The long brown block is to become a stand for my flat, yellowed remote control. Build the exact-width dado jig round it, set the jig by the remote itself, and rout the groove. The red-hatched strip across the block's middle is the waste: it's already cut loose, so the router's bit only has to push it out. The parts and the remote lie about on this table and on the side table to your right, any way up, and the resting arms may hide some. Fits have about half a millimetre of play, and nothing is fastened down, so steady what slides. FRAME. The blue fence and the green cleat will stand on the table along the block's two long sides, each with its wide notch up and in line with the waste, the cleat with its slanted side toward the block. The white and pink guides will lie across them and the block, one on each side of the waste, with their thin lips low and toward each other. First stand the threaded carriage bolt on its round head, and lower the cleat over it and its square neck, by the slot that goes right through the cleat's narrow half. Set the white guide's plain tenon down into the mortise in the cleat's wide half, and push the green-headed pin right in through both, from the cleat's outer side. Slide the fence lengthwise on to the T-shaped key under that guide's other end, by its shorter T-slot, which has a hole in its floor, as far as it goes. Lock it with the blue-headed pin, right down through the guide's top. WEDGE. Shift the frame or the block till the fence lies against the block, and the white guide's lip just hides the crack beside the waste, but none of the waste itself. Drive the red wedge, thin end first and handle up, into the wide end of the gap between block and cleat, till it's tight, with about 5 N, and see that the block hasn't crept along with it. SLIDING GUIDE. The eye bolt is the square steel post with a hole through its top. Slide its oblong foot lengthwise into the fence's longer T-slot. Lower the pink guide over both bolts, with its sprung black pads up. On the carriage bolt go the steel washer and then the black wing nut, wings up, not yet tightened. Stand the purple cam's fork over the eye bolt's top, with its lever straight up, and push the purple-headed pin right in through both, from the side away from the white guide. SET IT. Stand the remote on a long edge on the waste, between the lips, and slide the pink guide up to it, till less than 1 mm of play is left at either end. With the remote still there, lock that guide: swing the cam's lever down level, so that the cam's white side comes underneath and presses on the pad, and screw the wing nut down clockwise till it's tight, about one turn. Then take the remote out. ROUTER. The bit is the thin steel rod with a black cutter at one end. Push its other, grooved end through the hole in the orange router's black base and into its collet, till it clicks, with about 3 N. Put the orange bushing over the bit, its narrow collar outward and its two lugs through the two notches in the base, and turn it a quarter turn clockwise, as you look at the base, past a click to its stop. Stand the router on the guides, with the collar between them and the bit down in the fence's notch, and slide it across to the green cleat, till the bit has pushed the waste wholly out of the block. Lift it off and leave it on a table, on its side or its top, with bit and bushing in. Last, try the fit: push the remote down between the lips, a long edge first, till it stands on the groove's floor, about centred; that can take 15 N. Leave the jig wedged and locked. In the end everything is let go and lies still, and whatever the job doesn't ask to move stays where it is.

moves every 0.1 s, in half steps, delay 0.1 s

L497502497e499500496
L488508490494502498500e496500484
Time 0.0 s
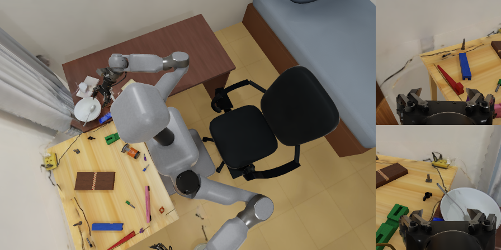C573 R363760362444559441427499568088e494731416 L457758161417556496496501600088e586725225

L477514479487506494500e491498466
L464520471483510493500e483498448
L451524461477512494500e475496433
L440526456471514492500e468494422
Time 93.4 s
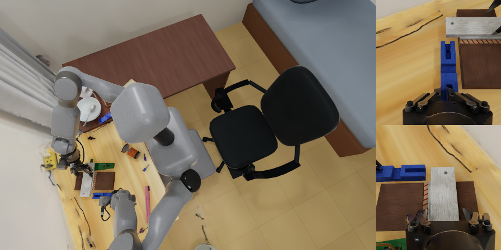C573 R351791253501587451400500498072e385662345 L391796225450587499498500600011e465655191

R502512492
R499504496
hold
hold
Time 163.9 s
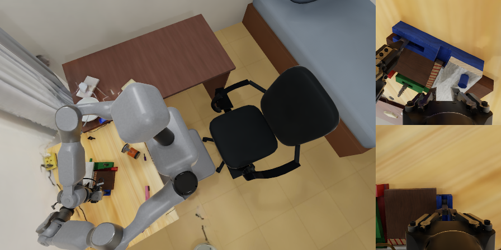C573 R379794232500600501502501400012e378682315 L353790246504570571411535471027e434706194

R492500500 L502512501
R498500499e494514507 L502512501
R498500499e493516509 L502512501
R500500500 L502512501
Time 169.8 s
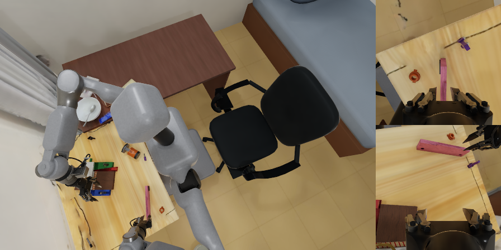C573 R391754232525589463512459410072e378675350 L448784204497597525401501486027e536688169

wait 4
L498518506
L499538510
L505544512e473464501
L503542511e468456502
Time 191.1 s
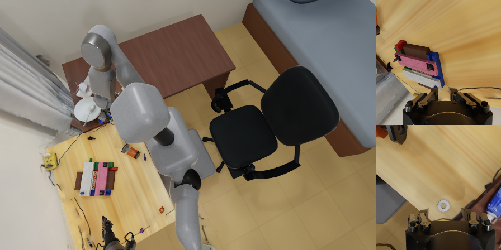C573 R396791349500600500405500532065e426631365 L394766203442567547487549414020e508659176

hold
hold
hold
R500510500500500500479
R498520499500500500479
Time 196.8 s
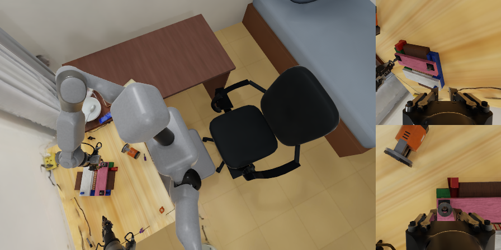C573 R376783274501600500503500400030e398645335 L394766203442567547487549414020e508659176

R500518500e475522516
R498512501e478520519
R502504501
hold
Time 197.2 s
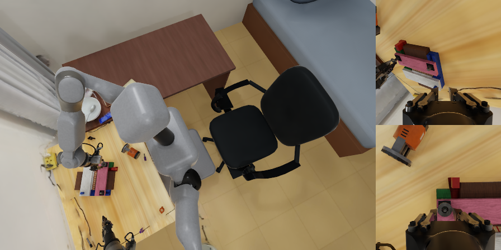C573 R376785274501600500503500400030e395648336 L394766203442567547487549414020e508659176

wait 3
R498502499
R500502500
Re494506507
Re494506507
hold
hold
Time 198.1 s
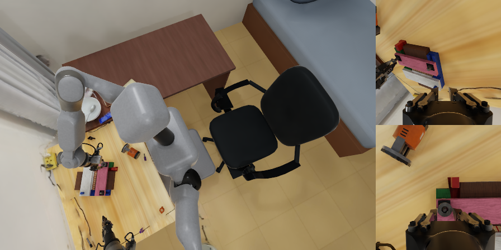C573 R376785274501600500503500400030e395648337 L394766203442567547487549414020e508659176

hold
R500502500
R500504500
R500506500
R498508499
R498510499e487514511
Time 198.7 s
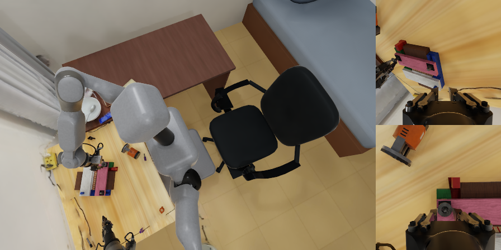C573 R376787274501600500503500400030e394649337 L394766203442567547487549414020e508659176

R500510500e484516512
R502510499
R501510498
R501510498
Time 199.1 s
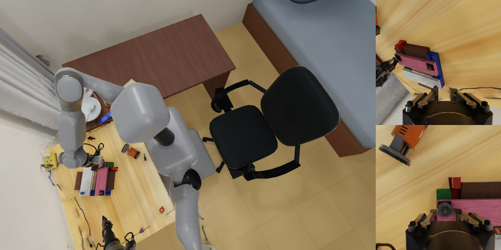C573 R376789274501600501503500400030e392651338 L394766203442567547487549414020e508659176

R501510498
R500508500
R498504499e492510508
R498504499e491510510
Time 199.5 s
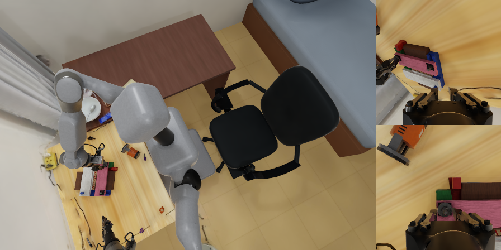C573 R376790274501600501503500400030e391652338 L394766203442567547487549414020e508659176

R501504498
hold
R498502499
R498504499
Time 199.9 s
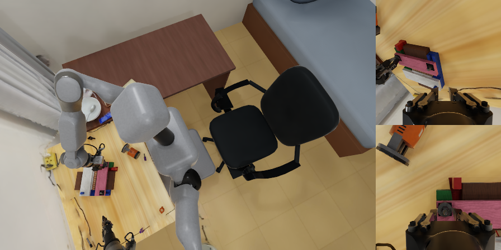C573 R376791274501600500503500400030e390654338 L394766203442567547487549414020e508659176

hold
hold
R500500500
hold
hold
hold
R500500500500500500514
R500500500500500500506
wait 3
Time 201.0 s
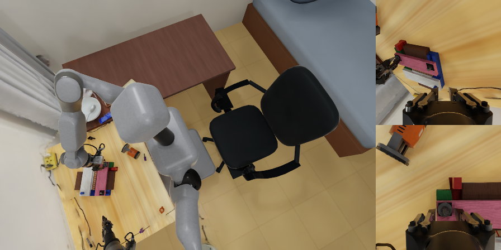C573 R376791274501600500503500400035e390653339 L394766203442567547487549414020e508659176

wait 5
R500486500
R500474500
R498456501
R497444503
R478442535500500508500
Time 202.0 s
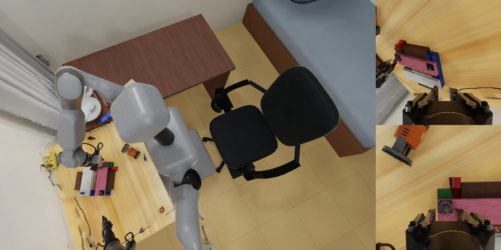C573 R376785275501600501503501400035e393651342 L394766203442567547487549414020e508659176

R460448568498500514500
R452472597500500516500
R449494608500500516500
R449512610500500515500
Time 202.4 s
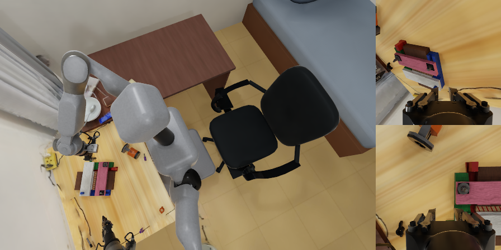C573 R366776289490600500503500400035e399647357 L394766203442567547487549414020e508659176

R447520608500500515500
R449534602500500515500
R448546598498502514500
R461554566500502508500
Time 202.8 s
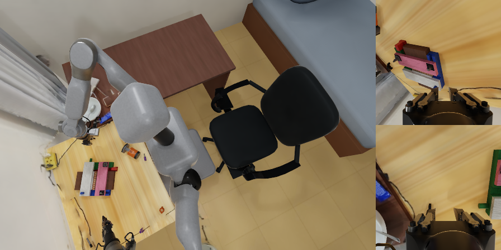C573 R354782311478598499504500400035e402650373 L394766203442567547487549414020e508659176

R476558535501502504500
R486534513
R498512508
hold
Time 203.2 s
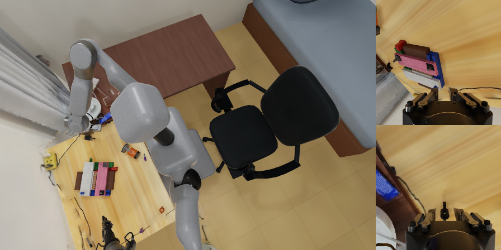C573 R349790318475597500503501400035e399655376 L394766203442567547487549414020e508659176

hold
hold
R492518498498500501486
R488538497498502501486
R492540500500502500490
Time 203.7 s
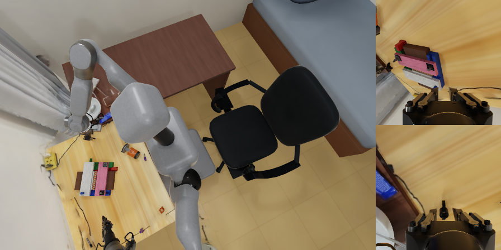C573 R348793318474597499503500400028e398656376 L394766203442567547487549414020e508659176

R492530500
R492524498
R492524498
R494518498
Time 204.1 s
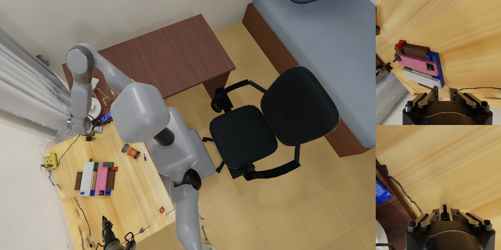C573 R346800318474597499502500400022e394660374 L394766203442567547487549414020e508659176

R496512501
R496506499
hold
hold
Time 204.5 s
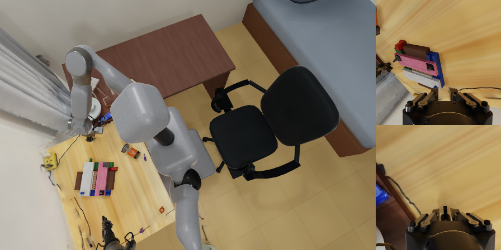C573 R346801318474597499502500400022e393661373 L394766203442567547487549414020e508659176

hold
hold
R501500498500500500479
R500500500500500500479
R500500500500500500489
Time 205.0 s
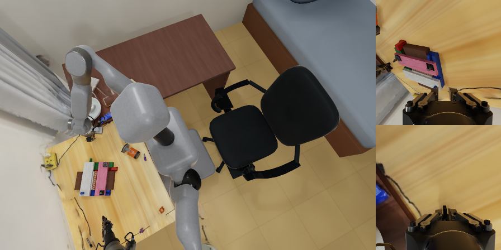C573 R346801318474597499502500400010e393661372 L394766203442567547487549414020e508659176

R500500500500500500494
R500500500500500500494
R500500500500500500494
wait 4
R500486500 L494498521518494495514
R501474498 L490496543536486489514
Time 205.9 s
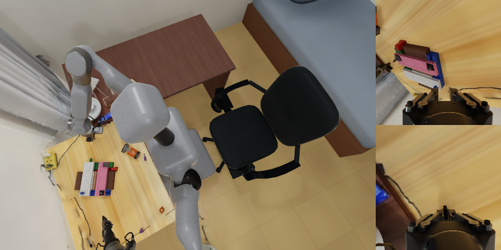C573 R346801318474597499502500400007e393661373 L393765204442566548488552415022e507659176

R501458496494500498494 L492496545549480487510
R504448493489500495494 L494496544558478485500
R515440463470502489494 L496498538559478483500
R527436433453502483494 L494498536559476483500
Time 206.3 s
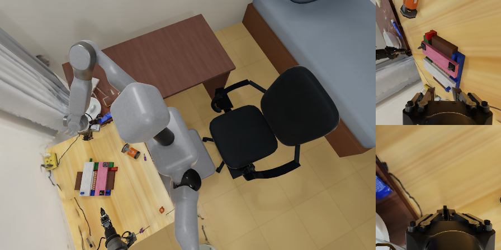C573 R347790313478597488502488401007e399660381 L392764215439548563508583445033e505666171

R536444417446502479494 L492498535559476483500
R535454406443502480494 L495500540561478482500
R540462401443502480494 L489502549561478482500
R543466398444502478494 L481504555561478482500
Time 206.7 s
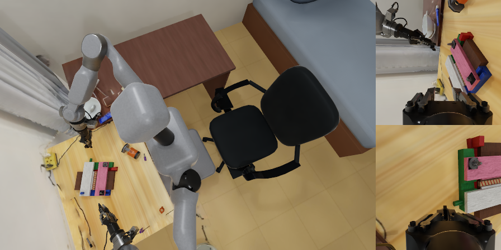C573 R355780294492586450496449414007e404669395 L389762222431526568526596489033e500674168

R543470398444502478494 L472508557547484486500
R542474400446502479494 L465512557532490490500
R546476401448502477494 L480506536516496496500
R549476399450500478494 L498504516
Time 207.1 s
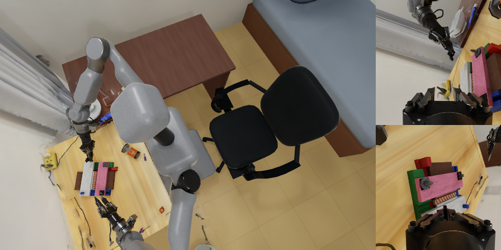C573 R363774274501563422487423438007e401680399 L383763230427514566532594515033e492680166

R546478401453500481494
R546478401455500481494
R546476401461500483494 Le491494504
R546476401465502484494 Le491494504
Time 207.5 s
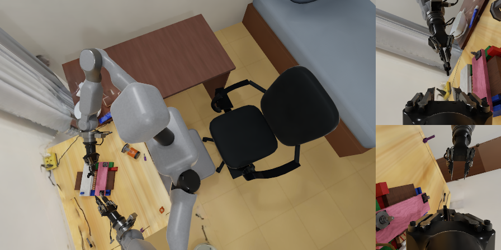C573 R372768253507531405475409468007e390687390 L383763231427514567532593516033e491680166

R539478420474500489494
R531484440484498491494
R511488468493500496494
R505498491
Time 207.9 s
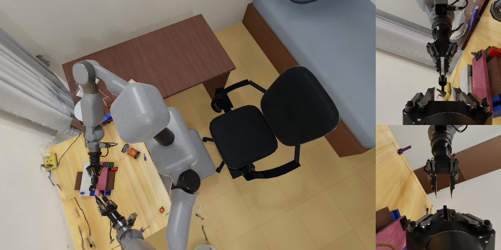C573 R379763237509514401468407484007e382692379 L383763232427514567532593516033e490680166

hold
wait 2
L484502512
L470504525501500498500
L471504531
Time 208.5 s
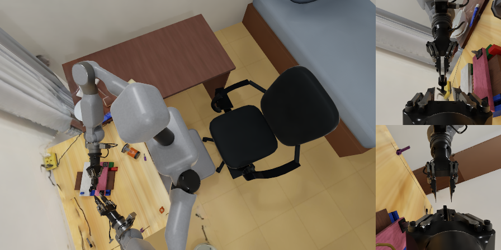C573 R379763237509514401467407484007e381692378 L380763233426514566533593516033e487680167

L476504527
L479506523
L479506523
L479506523
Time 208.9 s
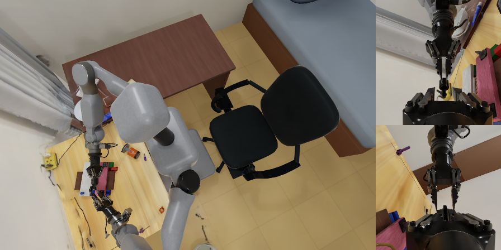C573 R379763237509514401467407484007e381692378 L375764238427514566533593516033e480680168

L478504525
L484504519
L492504512
L496502505
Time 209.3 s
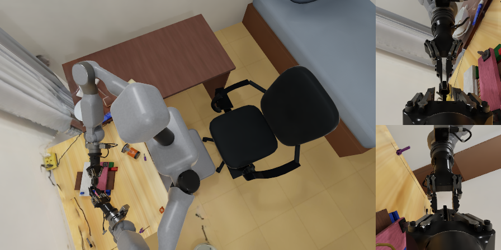C573 R379763237509514401467407484007e381692378 L372765241427514567533593516033e476681169

L499500504
hold
hold
L499500502500500500466
L499500502500500500466
